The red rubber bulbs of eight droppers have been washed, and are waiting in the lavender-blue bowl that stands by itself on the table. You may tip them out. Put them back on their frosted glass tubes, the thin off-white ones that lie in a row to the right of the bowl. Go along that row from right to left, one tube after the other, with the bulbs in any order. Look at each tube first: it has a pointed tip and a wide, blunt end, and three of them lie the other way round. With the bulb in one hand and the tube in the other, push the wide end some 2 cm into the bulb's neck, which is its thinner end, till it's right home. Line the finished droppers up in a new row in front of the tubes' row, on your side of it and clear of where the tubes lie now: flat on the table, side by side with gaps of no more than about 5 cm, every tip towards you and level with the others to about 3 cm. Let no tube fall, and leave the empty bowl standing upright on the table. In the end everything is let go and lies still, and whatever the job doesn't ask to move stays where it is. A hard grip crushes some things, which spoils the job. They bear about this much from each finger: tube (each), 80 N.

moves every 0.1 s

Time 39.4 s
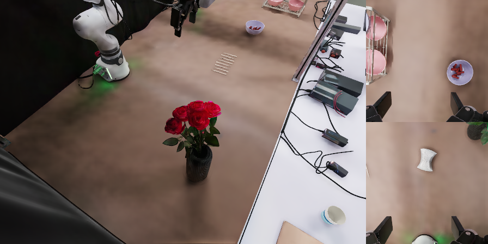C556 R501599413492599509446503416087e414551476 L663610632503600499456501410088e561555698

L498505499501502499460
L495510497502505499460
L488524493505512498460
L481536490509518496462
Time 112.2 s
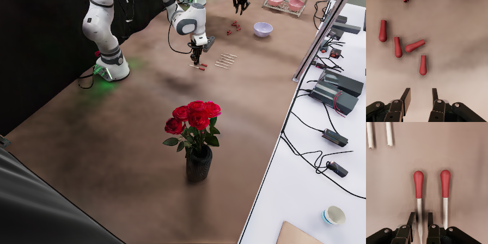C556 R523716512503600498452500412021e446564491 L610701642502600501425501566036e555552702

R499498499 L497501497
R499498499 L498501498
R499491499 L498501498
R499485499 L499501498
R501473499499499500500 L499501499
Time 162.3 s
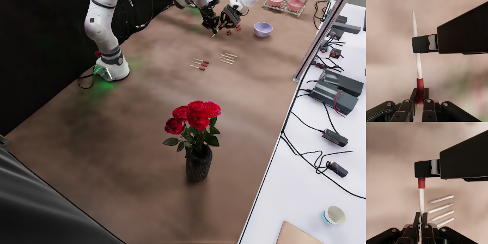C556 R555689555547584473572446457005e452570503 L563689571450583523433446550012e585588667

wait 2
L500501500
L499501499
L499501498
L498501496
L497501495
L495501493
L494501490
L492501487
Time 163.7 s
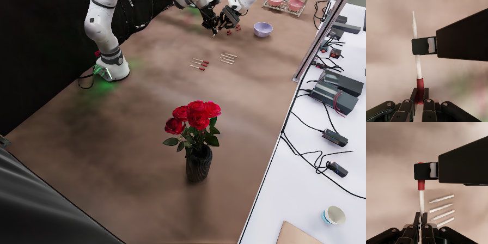C556 R555689554547584473572446457005e452570503 L563689570453585524431448550012e584588666

L483500474499500504490
L483500475499500505490
L484500477500499505490
L486500480500499505490
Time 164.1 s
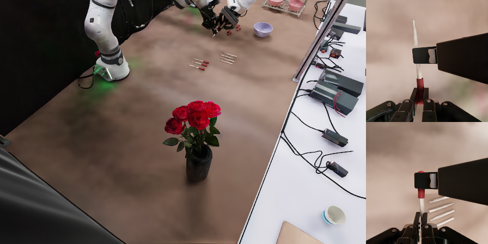C556 R555689554547584473572446457005e452570503 L561689567453585523431448551012e583589664

R501499502 L487500482500499505490
R500499502 L488500484500499505490
R500499502 L489500485500499504490
R500499502 L490500486500499504490
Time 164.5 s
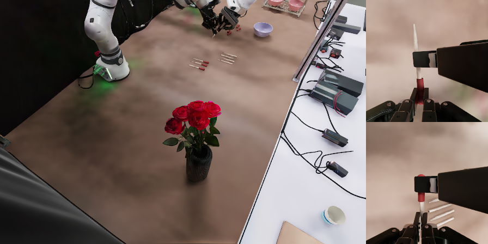C556 R555689554546584473572446457005e452570503 L561689566453585523431448551012e583590663

R500499502 L490500487500499504490
R501499502 L491500487500499504490
R501498502 L491499488500499504490
R502498503 L492499488500499504490
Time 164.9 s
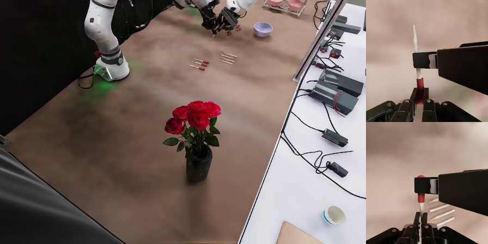C556 R554690554546584473573446457005e452570503 L560690566452584524432447550012e583591662

R502498503 L492499488499499503490
R502498503 L492499488499499503490
R502498503 L492499488499499503490
R502498503 L492499488499499503490
R502498503 L494498490499499503524
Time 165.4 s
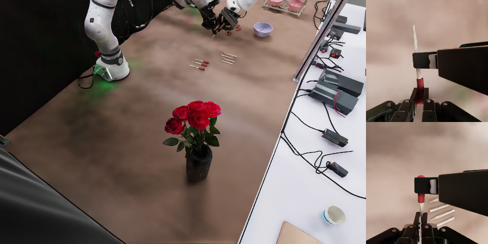C556 R554690554546584473573446457005e452570503 L560690566452584524432447550012e583591662

R502498503 L496498492499499503524
R502498503 L504498503499499503524
R502498502 L515498515499499503513
R500498500501502499495 L527498529499499503500
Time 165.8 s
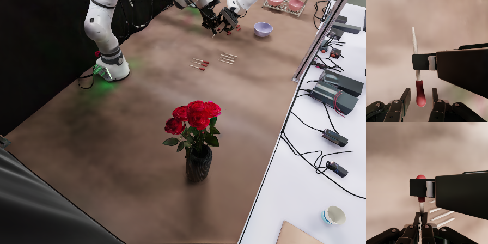C556 R554689555547584473573446457005e452570502 L561690566452584524432446550036e583590663

R498499498503505500495 L536497542
R491499490510515500495 L543496553497500499500
R485499482517526501495 L546495559495501496500
R477500470525540502495 L546495562493502491500
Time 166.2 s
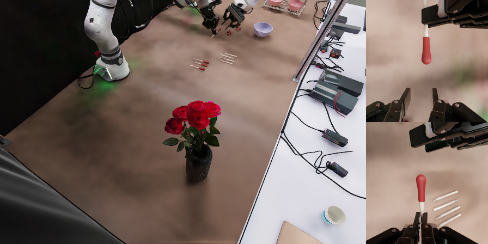C556 R553690553541588476566453441005e451569501 L573690579452585522431448550036e587584673

R468501460529550503495 L546496564492503486500
R461506455529557505495 L547497566491503482500
R457510453528560506495 L550499569491504479500
R455517455525562508495 L552504572491504478500
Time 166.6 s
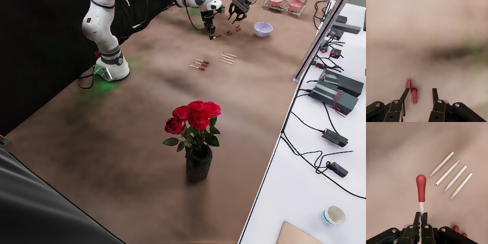C556 R546692541524596486522480405005e448566494 L586689594464592514424463554036e583571687

R454524458522563510495 L554509573491504477500
R458531463517558511495 L555516573492504477500e446457532
R463537469513551510495 L555520572492504477500
R472539479509537508495 L550521565493504479500
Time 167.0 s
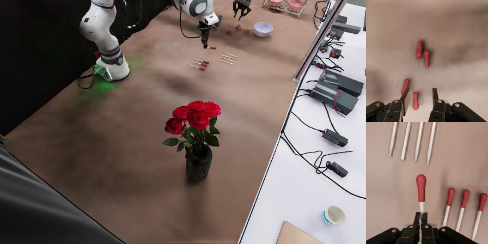C556 R536700529508600495469497405005e446564489 L601695612483598505420484557036e572560697

R479541488506526505495 L546521558494504480500
R486539497504515503495 L536517543496504485500
R490537502502509503495 L527514531497504489500
R493531504501506502495 L519507517498503493500
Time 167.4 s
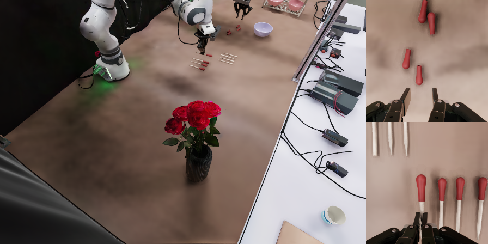C556 R533709526504600498455500411005e449567488 L609702625496600501419497559036e567557700

R496525504500504501495 L515502509499503495500
R498518503 L512499505499502496500
R500514502 L511497503500502497500
R500511501 L510497503500501497500
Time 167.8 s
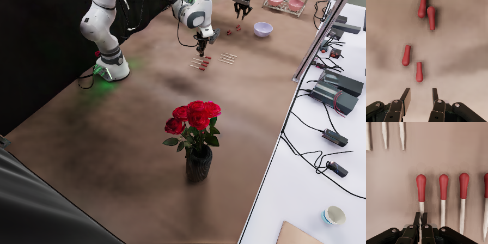C556 R532713527503600499454501411005e451569488 L610702626498600500420498560036e568557700

R501510500 L510497503500501497500
R501510500498502500516 L510497503500501497500
R500510500498502500516 L509497503
R500510501499502500516 L507497502
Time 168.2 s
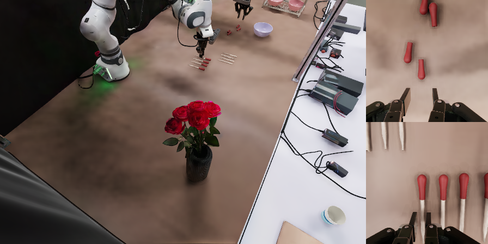C556 R532713527503600499453501411018e452569488 L612702626499600500420499560036e568557700

R500510501499502500505 L504497501
R501509501 L501498500
R502506500
R502503500
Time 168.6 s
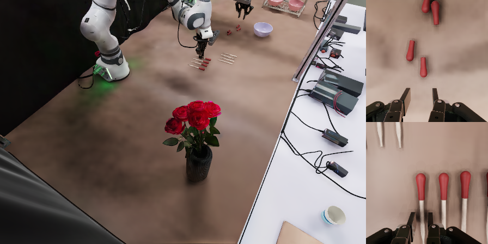C556 R531715527503600498452500412021e453570488 L612702626501600500420500560036e567557700

R502500500
R501498500
R500498500 L500501502
hold
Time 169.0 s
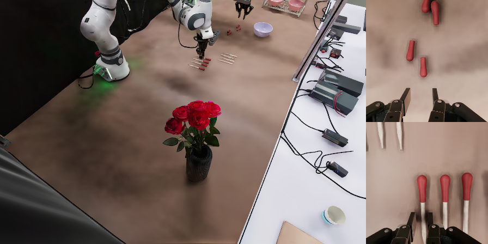C556 R532715527503600498452500412021e453570488 L612702627501600500420500560036e567557700

hold
R499499499
R499492499
R499486499
R500474499
R501463498
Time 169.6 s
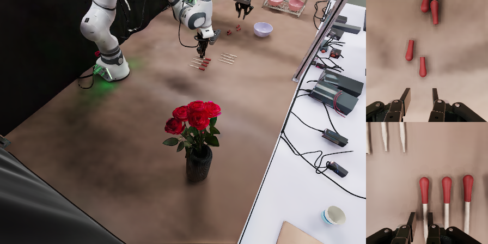C556 R534714528505600498452501412021e453570488 L612702627501600501420500560036e567557700

R511460494
R520460490500499503500
R532471487501498504500
R541483486503497505500
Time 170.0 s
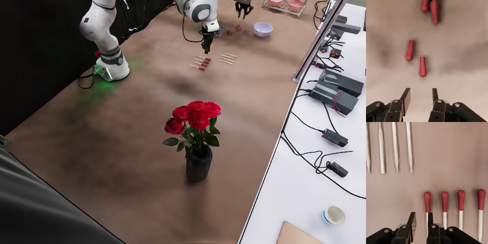C556 R542703524506600495452499412021e451568488 L612702627501600501420500561036e567557700

R547493488504497506500
R551502491505497506500
R550508494506497506500
R547510496506497506500
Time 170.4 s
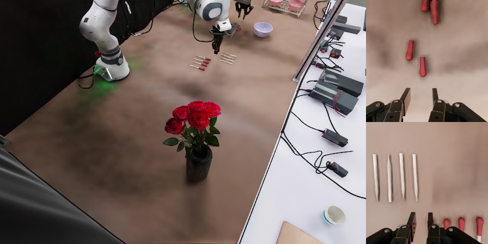C556 R556701519505600495453498412021e457574486 L612702627501600501420500561036e567557700

R533509499506497506500
R521506503506498505500
R509502506505498505500
R501499507505498504500
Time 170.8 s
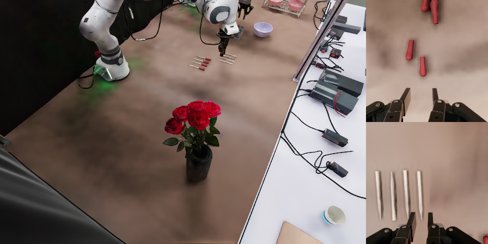C556 R564704517503600496453498412021e462580485 L612702627501600501420500561036e567557700

R497497508504498504500
R496497508504498504500
R495497508504498504500
R496498507504498504500
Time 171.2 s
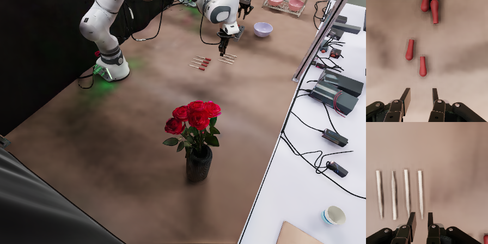C556 R564703518502600497453498412021e463581485 L612702627501600501420500561036e567557700

R497498506504498503500
R498499504503498502500
R499500503
hold
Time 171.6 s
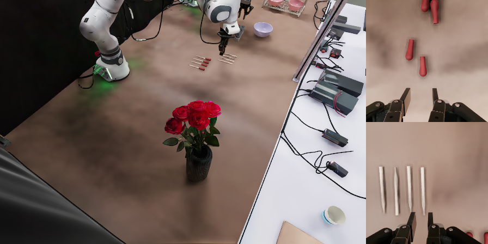C556 R563703519500600500455500411021e463581485 L612702627501600501420500561036e567557700

hold
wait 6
R503501497 L497502497
R507503495 L495504495
R513507492 L492508490500498500500
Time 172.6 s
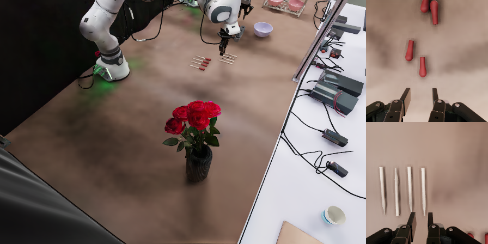C556 R564703519500600500455500411021e463582484 L612702627500600501421500561036e567557700

R517512490 L490513486
R518518490 L489520484500497500500
R517523491 L491526485499497500500
R512524493 L495529488499497500500
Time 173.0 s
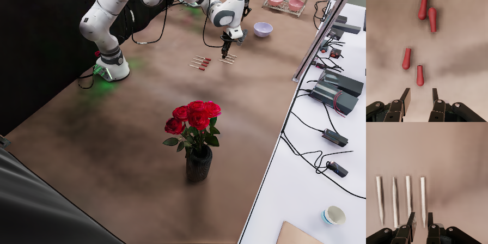C556 R568707517499600502455501411021e466586483 L609705624501600501420500560036e569558698

R508524495 L499530491
R506519497 L502527493
R506515497497499498500 L503523493
R507510498497499497500 L504518492
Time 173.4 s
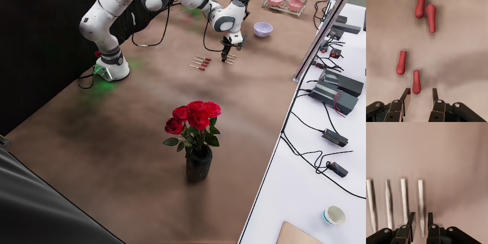C556 R568713516497600503454501411021e469590483 L608711624500600500419500559036e574561697

R507507497496498497500 L504515492
R507505497496498497500 L504512492
R506505497496498497500 L504512492
R506505496496499497500 L504511493
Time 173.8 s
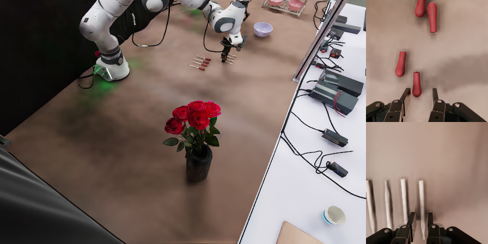C556 R568715517497600503454501411021e469591483 L608713624500600500419500559036e575562696

R506505496496499497500 L503511493
R506504496496499497500 L503510493
R507503496496499497500 L503509493
R507503496496499497500 L503509493
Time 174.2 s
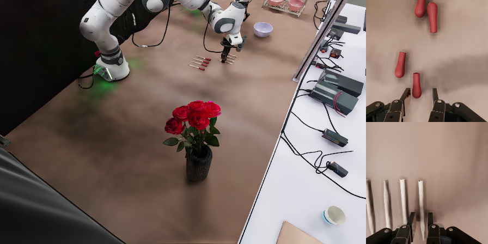C556 R568715517497600503454501411021e470592483 L608713624500600500419500559036e576562695

R507502496496499496500 L504508494
R505502497497499497500 L502508494
R503501498498499498500 L501506495
R501501498 L501503497
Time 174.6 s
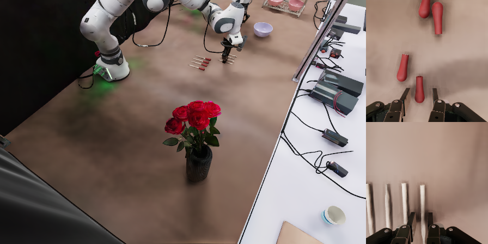C556 R570716516499600501456500410021e470592485 L608715622500600500419500558036e578564694

R500500498
R500500498 L501498501
L501498502
L500498502
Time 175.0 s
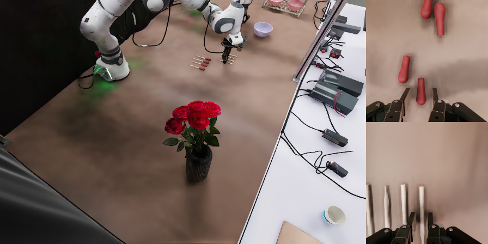C556 R570716516500600500456500410021e470592485 L609716622500600500419500558036e579565694

L500498502
L500498502
L500498502
L500498502
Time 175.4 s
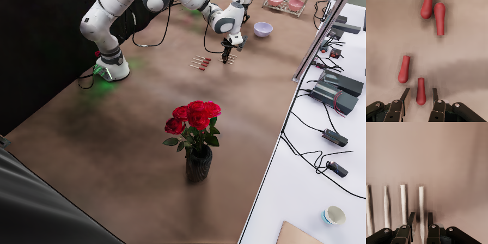C556 R570716516500600500455500410021e470592485 L609716622500600500419500558036e579565694

L500498502
L500498502
L500498502
L500498502
L500498502
L500498502
L499499503
L498499503
L498500503
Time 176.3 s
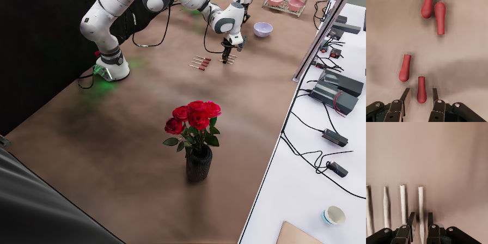C556 R570716516500600500455500411021e470592484 L609715622501600500419501558036e578564694

L499500502
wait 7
R500501500
R500502500
R500502500
R500502500
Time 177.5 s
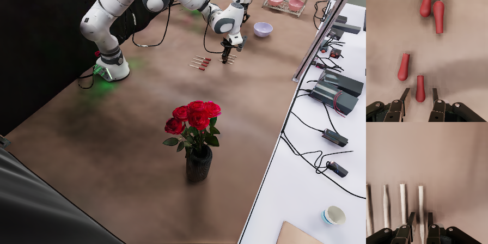C556 R570716516499600500456500410021e470592484 L609715622501600500419501558036e578564694

hold
hold
R501501500499500500479 L499500499500500501464
R501501499499500500479 L499500499500500501464
R501500500500500500480 L499501500500500501467
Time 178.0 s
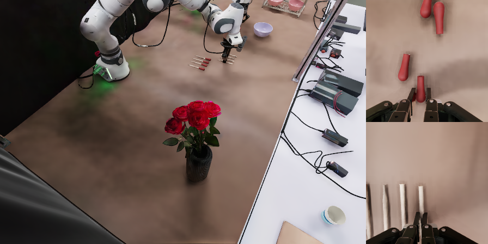C556 R570717516500600500456500410005e470592484 L609715622501600500419501558016e578564694

R501500500500500500495 L499501500500500501482
R501500500500500500495 L499501500500500501487
R501500500500500500495 L499501500500500501488
L499501500500500501488
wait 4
R501495500 L500496499
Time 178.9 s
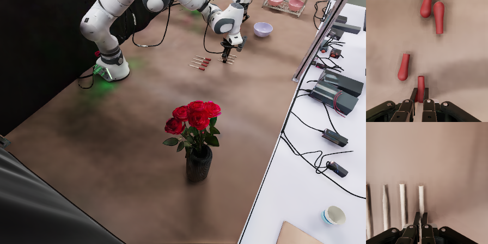C556 R570717516500600500456500410005e470592484 L609715622500600500418500558012e578564695

R501490500 L500491499
R500476501 L500478499
R499462502500498500495 L501466499
R494449509498490497495 L496454496502500501490
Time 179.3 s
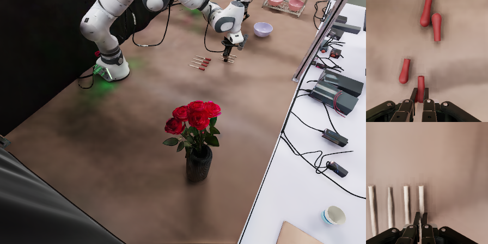C556 R572713516502600500456501410005e469590485 L607711620496600499418498557012e576562696

R487440515496481496495 L492446493504499503490
R476438524490466492495 L481444485507499508490
R466441530484455489495 L475445477508498512490
R459453536479447487495 L469455468509497517490
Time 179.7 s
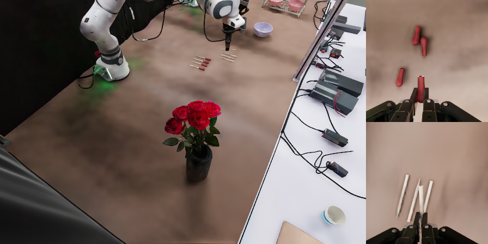C556 R571697526513599494486496401005e463581488 L599696617485599505418485555012e568558698

R456464539475443487495 L467466462509496520490
R455478539471442489495 L465481458509495522490
R457487537469443490495 L461494453509494525490
R463491535468446493495 L456503443509493524490
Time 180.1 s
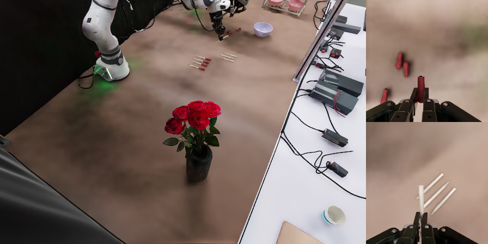C556 R561691542534592481540467414005e455572496 L586687607466593514422463551012e573562694

R469493533467449496495 L453508437509492523490
R478491527472459499495 L456510433508493517490
R485490521476468501495 L459509433506494511490
R494489510484480502495 L468508439505495506490
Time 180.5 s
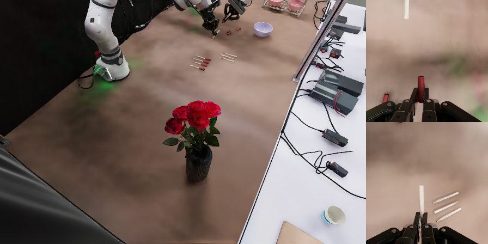C556 R554692555545586476568449448005e452571503 L571688590449584517429448546012e585574683

R500489503489488501495 L475505446504496502490
R505489497493494500495 L486504458504497499490
R507490496494496500495 L494505468504497498490
R506492495495497500495 L502506480504497497490
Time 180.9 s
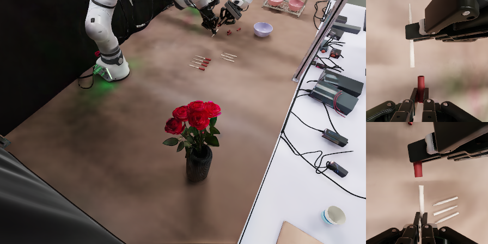C556 R554691557546585475572447454005e452571504 L563687578447583517430445545012e585580675

R504493495495498500495 L507508489504497497490
R503494495496498500495 L509509494504497497490
R503495495496498500495 L509509497504498497490
R503495496496498500495 L508509497503498497490
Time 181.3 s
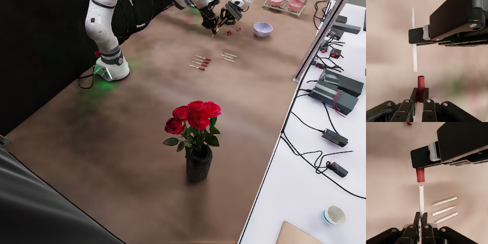C556 R554690556547585475572447455005e452571504 L564687576446583517429445544012e585582673

R503495496496498500495 L506509496503499497490
R503495496497499500495 L504507497502500497490
R502496497 L503505498
R501498498 L502502499
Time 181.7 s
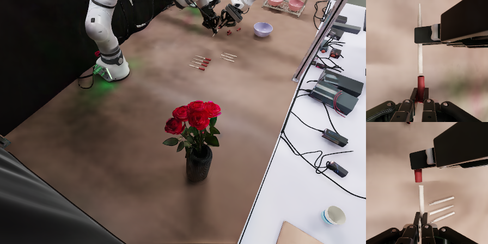C556 R555689556547584473572446457005e452571504 L564690575448583519428445542012e585583672

R500499498 L502500501
L502499502
L502499502
L501499502
L501499502
L500499502
L500499502
L500499502
L500499502
L500499502
L500499502
L500499502
L500499502
L499499502
L499499502
L499499502
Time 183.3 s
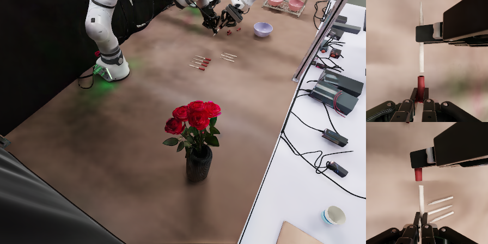C556 R556689555547584473572446457005e452570504 L565690575448584519427446542012e586583672

L499499502
L499499501
R498500500
R498500500 L499499499
R498500500 L499499497
R498500500 L498498495499501501490
R498500500 L498498493
